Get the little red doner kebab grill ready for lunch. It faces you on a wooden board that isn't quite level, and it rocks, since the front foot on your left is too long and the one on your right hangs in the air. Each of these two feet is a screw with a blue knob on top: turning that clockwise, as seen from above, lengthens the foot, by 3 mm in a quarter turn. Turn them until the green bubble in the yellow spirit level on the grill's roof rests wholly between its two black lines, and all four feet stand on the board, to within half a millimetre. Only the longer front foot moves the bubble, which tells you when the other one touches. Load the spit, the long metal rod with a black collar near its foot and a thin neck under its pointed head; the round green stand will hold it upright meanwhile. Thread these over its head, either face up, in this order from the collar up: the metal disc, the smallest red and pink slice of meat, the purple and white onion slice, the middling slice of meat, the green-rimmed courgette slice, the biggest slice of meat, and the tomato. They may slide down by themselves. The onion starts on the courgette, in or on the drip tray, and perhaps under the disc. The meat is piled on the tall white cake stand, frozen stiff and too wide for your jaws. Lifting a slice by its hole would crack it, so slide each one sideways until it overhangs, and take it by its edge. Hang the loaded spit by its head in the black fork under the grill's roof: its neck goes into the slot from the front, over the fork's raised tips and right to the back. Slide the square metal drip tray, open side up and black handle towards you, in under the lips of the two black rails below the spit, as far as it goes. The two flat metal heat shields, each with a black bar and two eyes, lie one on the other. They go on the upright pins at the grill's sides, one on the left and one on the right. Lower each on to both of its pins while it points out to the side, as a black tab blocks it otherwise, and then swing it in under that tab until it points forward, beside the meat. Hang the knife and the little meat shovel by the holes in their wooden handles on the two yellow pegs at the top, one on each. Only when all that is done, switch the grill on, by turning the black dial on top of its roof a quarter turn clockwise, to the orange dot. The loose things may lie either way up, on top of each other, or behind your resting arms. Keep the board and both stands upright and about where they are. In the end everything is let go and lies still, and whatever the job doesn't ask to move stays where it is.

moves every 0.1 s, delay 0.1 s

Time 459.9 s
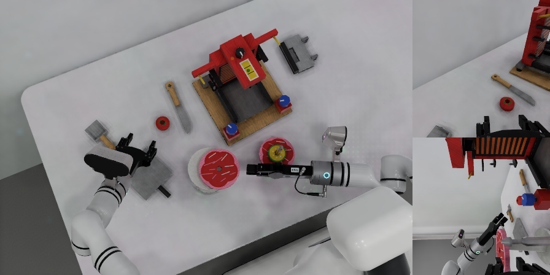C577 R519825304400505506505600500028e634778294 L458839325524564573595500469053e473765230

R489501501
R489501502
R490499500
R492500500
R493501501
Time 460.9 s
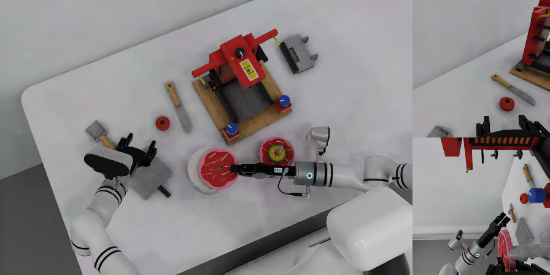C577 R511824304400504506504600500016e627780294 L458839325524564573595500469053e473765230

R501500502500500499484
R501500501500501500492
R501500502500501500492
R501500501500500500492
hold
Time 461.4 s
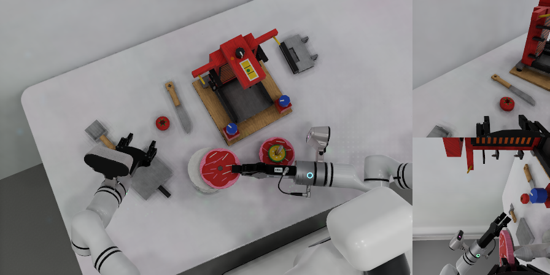C577 R512824304400505506505600500009e628779294 L458839325524564573595500469053e473765230

hold
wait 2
R500487500 L511505505500493500500
R500474500 L522511511499485500500
R511470504500503501492 L530515512500484501500
R522475507500505500492 L528513513501483501500
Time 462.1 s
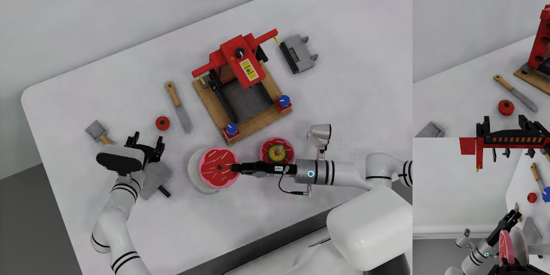C577 R512815304400504506504600501009e636778294 L465843329512565575599499485053e479771224

R537483510499508500492 L516506508501490501500
R546487512499510502492 L507501503
R551498512499511501492 L497499500
R551502511500511501492
R550509510500511501492
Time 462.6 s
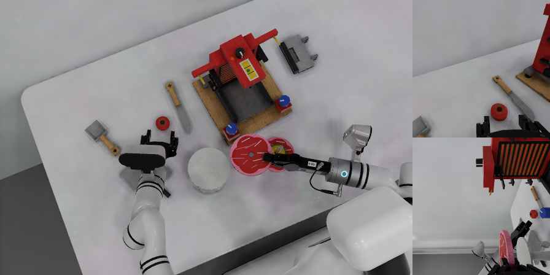C577 R531809309402502521502600500009e652774287 L469845331505564576600500494053e485775220

R550512509500511502492
R530510505500506501492e507497492
R510504501e502498501
hold
hold
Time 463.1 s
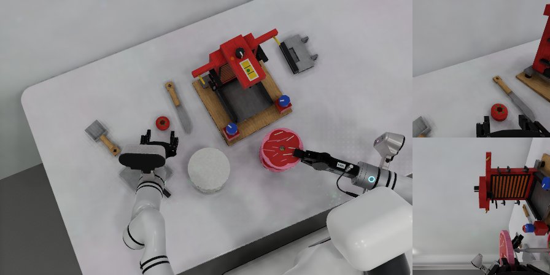C577 R546813312405500532500600500009e657772281 L469844331505564576600500494053e485775220

hold
R501501505
R503503510499499500492
R503506508
R501508504
R499509500
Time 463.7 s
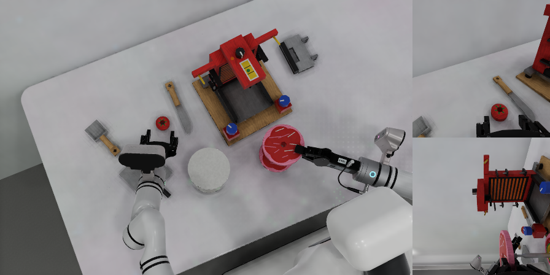C577 R548815315405500531500600500009e656772283 L469844331505564576600500494053e485775220

R499508499
R499507499
R499507499
R498507499
R499507499
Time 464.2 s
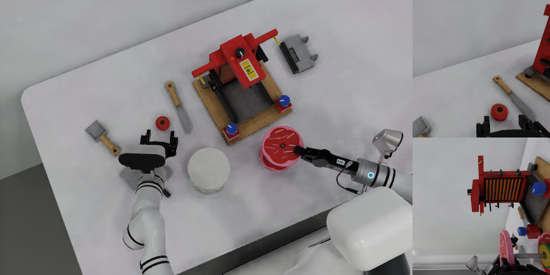C577 R547819315405500531500600500009e653774283 L469844331505564576600500494053e485775220

R499507499
R499504499
R498501499
hold
hold
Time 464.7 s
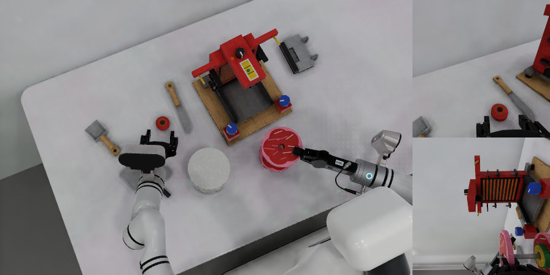C577 R547821315405500531500600500009e651775284 L469844331505564576600500494053e485775221

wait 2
R500500500500499500520 L501502515
R500500500500499500520 L502503530
R500500500500500500516 L504500527
L504504518
L502512512
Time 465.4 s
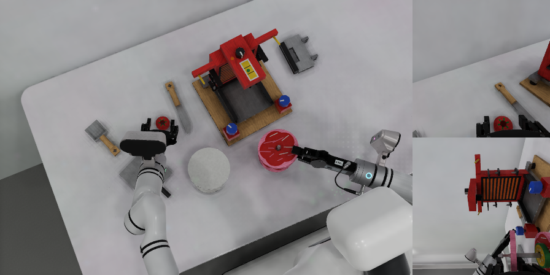C577 R547821314405500530500600500027e651775284 L469846339504564576600501494053e485774228

L504515508
L504515504
L503510501500500499472
L504503502500500498472
L502499502501500499482
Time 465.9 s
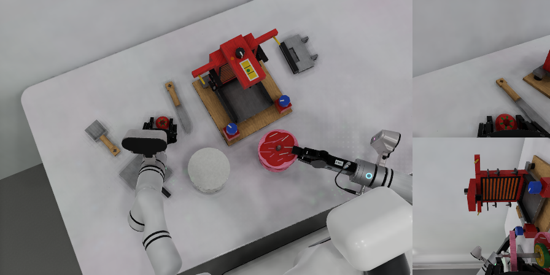C577 R547821314405500530500600500027e651775284 L469851341504565576600501494039e487774234

L502500500500500500490
L502501500500500499490
L502501500500500500490
R508504498
R514507496
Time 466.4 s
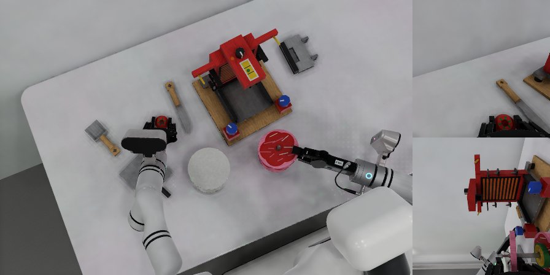C577 R548821314405500530500600499027e651775283 L469851341504564577600500494035e487774234

R515508495
R508504496
R507503497
R507503497e499502493
R507504497e499502492
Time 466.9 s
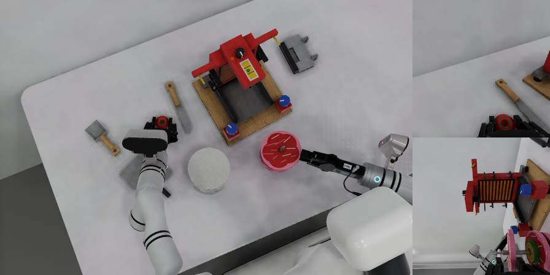C577 R553824312405500530500600499027e651776282 L469851341504564577600500494035e487774234

R507503498 Le495497500
R507503498 Le495497500
R507503499
R505503498
R503502498
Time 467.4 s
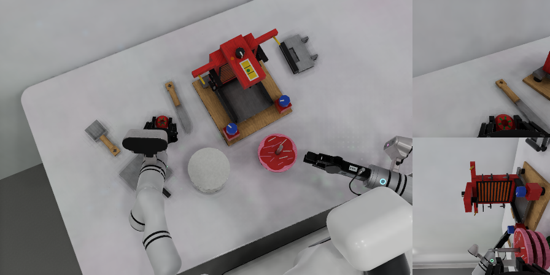C577 R556825312405500531500600499027e651776280 L469851341504564577600500494035e486774234

hold
hold
hold
hold
R504499502516499491500 L502486499500501500490
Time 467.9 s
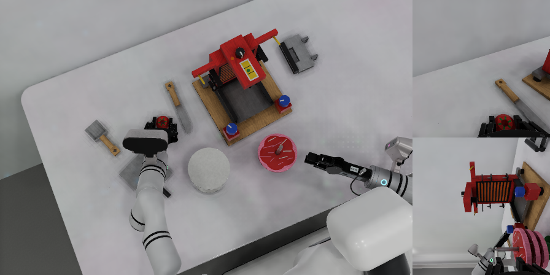C577 R557825312405500530500600499027e653775280 L470851341504564577600500494035e484773232

R508498505533499482500 L504472498500502500490
R513498508537499480500 L515464491498510503490
R514500507537497479500 L528466484496516504490
R514499507537496479500 L534467481497519504490
R514498507537495479500 L534467480497519502490
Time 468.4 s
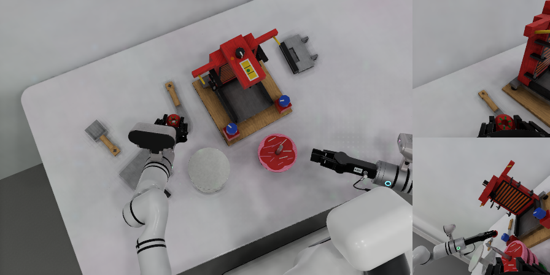C577 R561824314406513530530573561027e663768278 L481835337517567572597501476035e477769226

R513499506536493478500 L535468480497518501490
R513499507536492478500e519480499 L537467481498519501490
R513499507536491479500e517481500 L540470481499520501490
R513499507535490479500 L541473480499521501490
R509499504520494487500 L544478478500522500490
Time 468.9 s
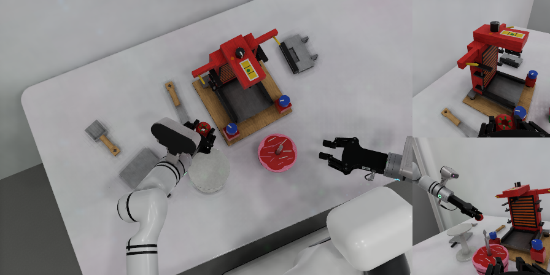C577 R566824317409528530535512593027e671761276 L499821328537569562585500448035e470763223

R504500502505498496500 L546480479501522499490
L548485478501522498490
L549487478501523497490
L549489477502523496490
L550490477503523496490
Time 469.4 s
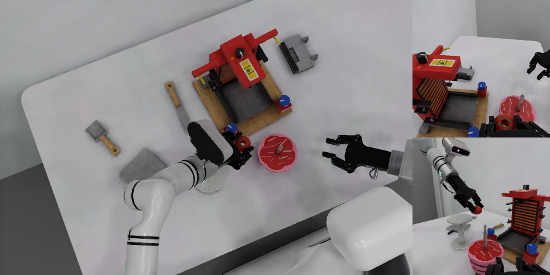C577 R567823317410531530532500595027e673758275 L525812316563566541555500416035e468760228

L531494486501513497490
L511497496500504499490
hold
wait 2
L510501505
L520502509
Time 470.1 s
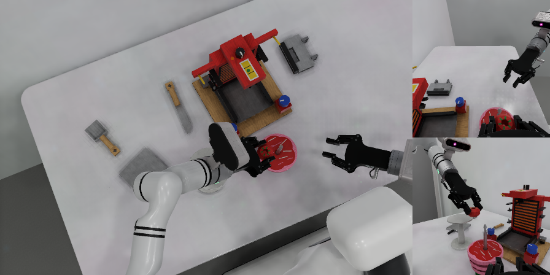C577 R567823317410531530531500595027e673758275 L533811313568565534545500411035e469760232

L527500511500501501490
L524500511
L518499509
L509503504
L503507501
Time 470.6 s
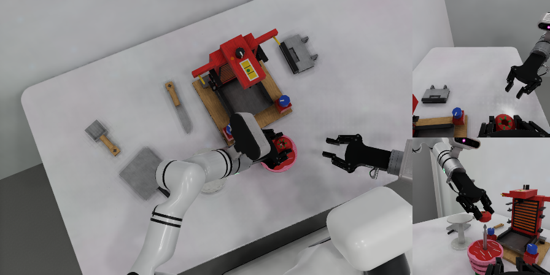C577 R567823317410531530531500595027e673758275 L542812317568565534545500410035e472762238

L500509500
L500510500
L500509500
L501508499
L500508500
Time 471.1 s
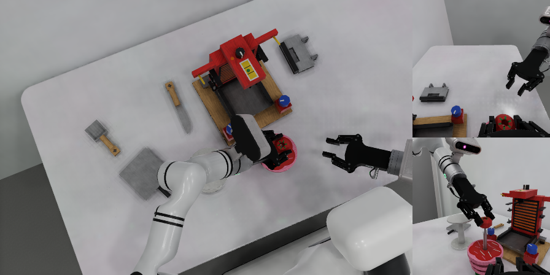C577 R567823317410531530531500595027e673758275 L542816317568565534544500410035e473763237

L500508500
L500508500
L501505500
L501502500
hold
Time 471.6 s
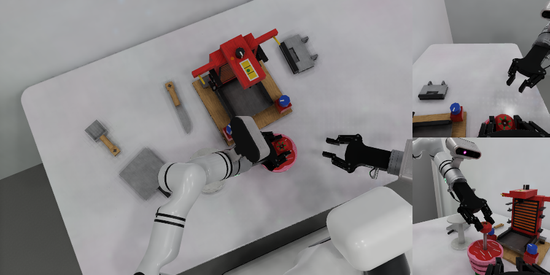C577 R567823317410531530531500595027e673758275 L542818317568565534544500410035e474764237

hold
hold
L500501500500500501515
L500501499500500501515
L500500500500500500512
L500500500
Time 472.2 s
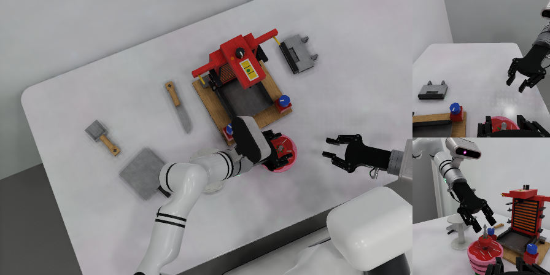C577 R567823317410531530531500595027e673758276 L543819317567566534544500410049e474764237

hold
hold
hold
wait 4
R481501496502503506500 L497487499
R462503492504505512500 L494473498
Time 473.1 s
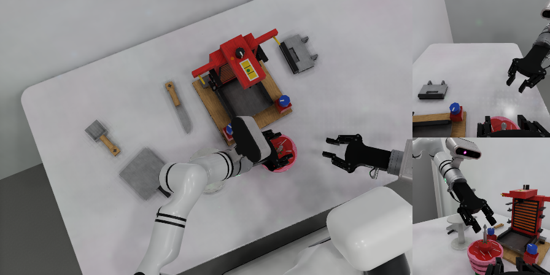C577 R566824317410530531532499595027e671760275 L543818317567566534545500411049e474764237

R451503487503506515500 L482475494499498504500
R450502488504507515500 L471485488496496507500
R468500492502504509500 L460495485495494510500
R486498497499501504500e489507500 L455499484494492511500
R499498501 L453502483494491511500
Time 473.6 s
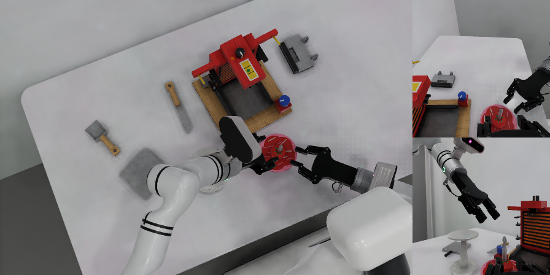C577 R548825313409510540540500592027e654775266 L529810311557575534553498415049e466756233

L453501483495491512500
L471501489497495507500
L489500496
hold
hold
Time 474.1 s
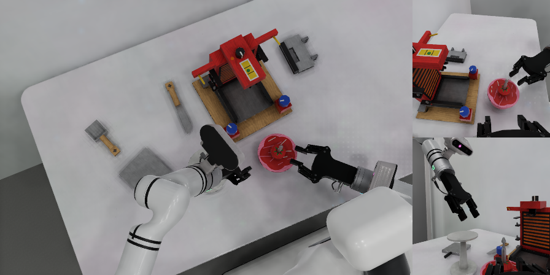C577 R549825313409510539539500592027e653775267 L517810307546582535560500420049e461750228

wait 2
R491501504
R485502506
R484501507
R488501506
R490501506
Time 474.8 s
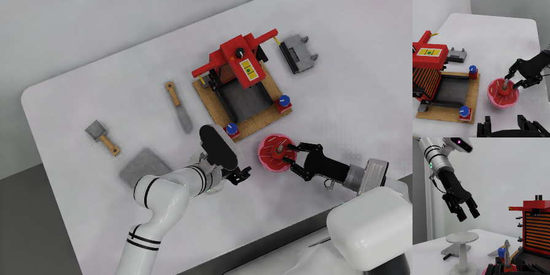C577 R543825315409510539539500592027e651777269 L517810307546582535560500420049e461750228

R491501505
R494501503
R494501503
R494501504
R493501504
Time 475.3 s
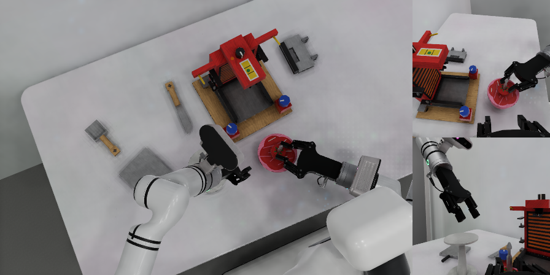C577 R540826317409510539539500592027e648778270 L517810307546582535560500420049e461750228

R494501504
R496501503500501500473
R499500502500501500473
R500501501500500499484e502499505
R501501501500500499492e502499505
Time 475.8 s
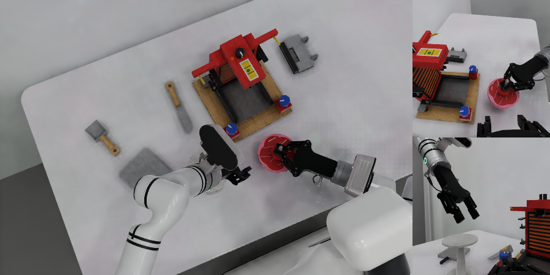C577 R538826318409510540540500592009e647779270 L517810307546582535560500420049e461750228

R501501500500500500492
R501501500500500500492
hold
hold
hold
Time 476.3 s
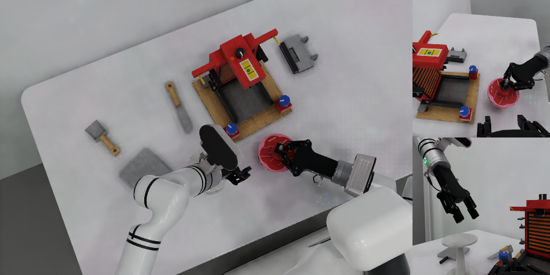C577 R538826318409510540540500592009e648778271 L517810307546582535560500420049e461750228

hold
R500488500
R500476500
R497469507
R494472513
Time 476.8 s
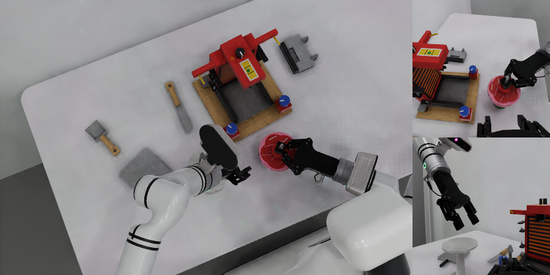C577 R538821318409512539540500592009e650777271 L517810307546582535560500420049e461750228

R488482528500499501492
R482491539
R479496545501498501492
R476494543501497501492e479499549
R476493544502497501492
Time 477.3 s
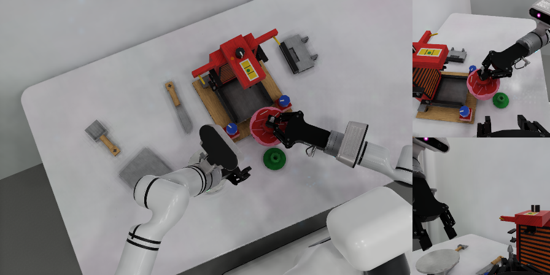C577 R530817337408513538538501593009e647777285 L517810307546582535560500420049e461750228

R476493544
R485493526
R492492507
R497495498
R498496499
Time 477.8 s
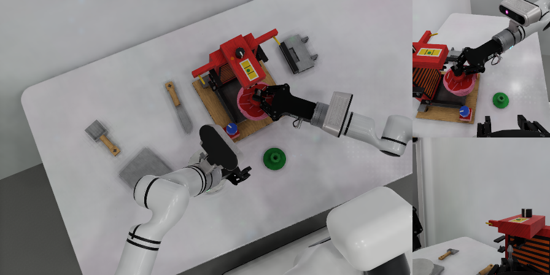C577 R525816348408512537537500593009e640776298 L517810307546582535560500420049e461750228

R498496499
R498496499
R498497499
R499498499
hold
hold
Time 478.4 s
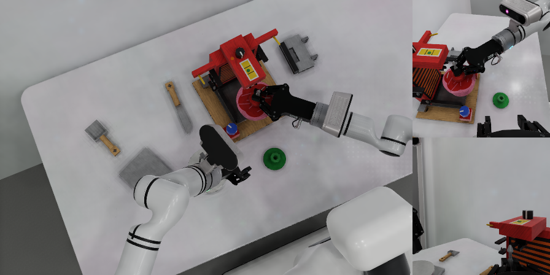C577 R525815348407511536536500593009e640776298 L517810307546582535560500420049e461750228

hold
R498500502
R497500505
R497499505
R497499506499500499492
R497499506
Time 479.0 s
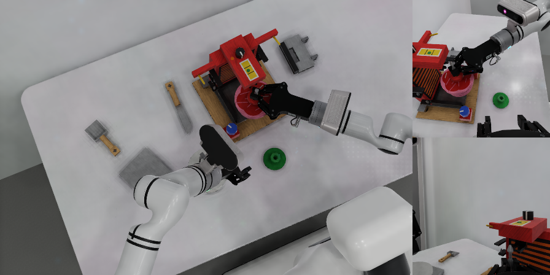C577 R523815349407512536536500593009e639775299 L517810307546582535560500420049e461750228

R498499505
R499500506
R498500508
R498499507
R497499507
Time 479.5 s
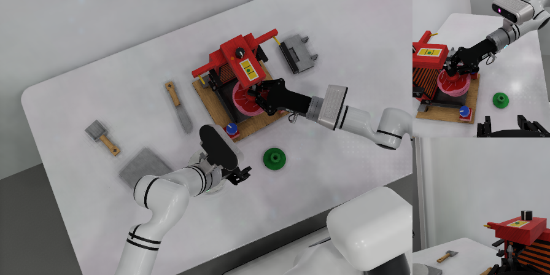C577 R522815351407513536536500593009e637775301 L517810307546582535560500420049e461750228

R497500507499501501492
R497499506
R497500506
R497500507
R498499507
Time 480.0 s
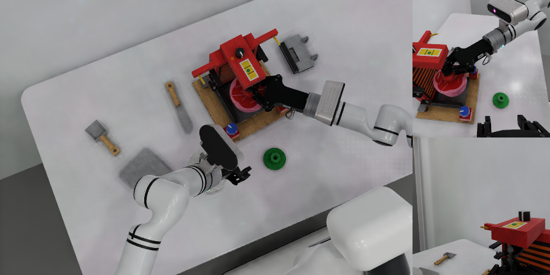C577 R520815354407512536536501593009e635774303 L517810307546582535560500420049e461750228

R497499507
R497499508
R498499506
R499501503
R500503502
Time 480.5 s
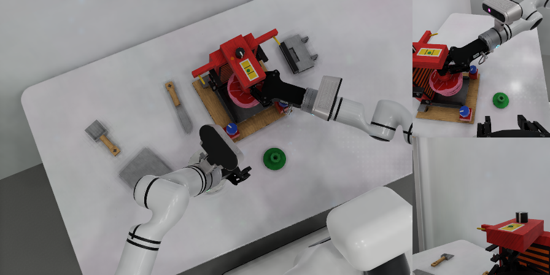C577 R519815356407512536536501593009e633774305 L517810307546582535560500420049e461750228

R500503502
hold
hold
hold
hold
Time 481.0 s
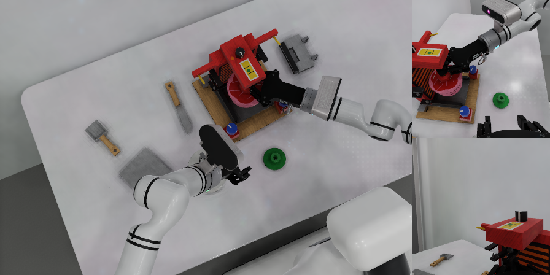C577 R519816357407512536536501593009e632774305 L517810307546582535560500420049e462751223

R500501501500500500518 L486509488515505511476
R500500501500500500518 L472518475531510521476
R501501500500500500515 L465525463533510527485
L464525463531507528500
L465524466527507532500
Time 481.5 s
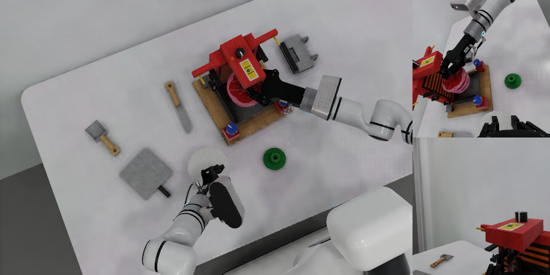C577 R519816357407511536536502593025e632774305 L504817297527571565533557425026e472754195

L463525468523504535500
L465526477515505538500
L466527483506505541500
R515498494 L470524497496507541500
R529496489 L472525504488506540500
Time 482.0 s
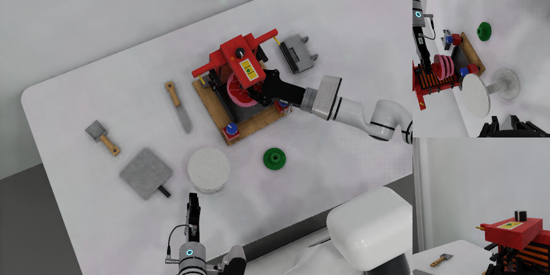C577 R521815355407511536536502593025e635773304 L486831286490563577470572437026e498759176

R536504483499499494500 L475521514480507537500
R534512477498498489500 L477521518475507534500
R528521469497495483514 L477516524472509531500
R524530465496493478514 L480520523469510528500
R522531463497491477510 L491508520483506516500e480517548
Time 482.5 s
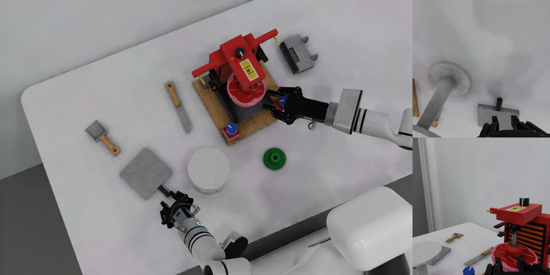C577 R535823342410533528530499595037e651767303 L472844291456577546432505427026e514778194

R521531463497491477500 L501499513497502504500e476503517
R520530463496490477500 L498498502
R519528462496489477500
R519528463496489477500 L502500501e483498503
R518528463496489478500e480489524 L501499501e479497504
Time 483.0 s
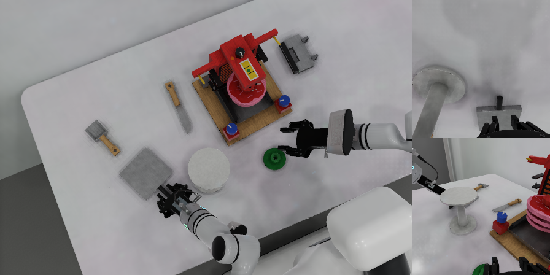C577 R546839321428569509512499599039e653758313 L473845294454577545431501427026e508781204

R510515479498493488500e488497511 L498498501
R501503492498498497500
hold
hold
hold
